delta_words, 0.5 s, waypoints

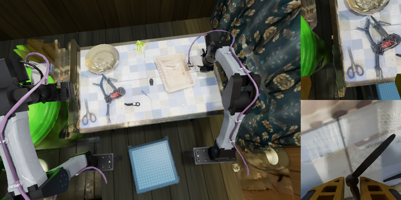R 289 828 463, -1 99 15, 7 -15 99, 13. L -362 562 227, -3 88 48, 100 2 4, 93. Camera 876, -1 95 31, 100 1 0

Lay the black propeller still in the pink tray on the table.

R down 26 near 4 tipnear 3 cw 2 tipright 1 close 3 L right 0
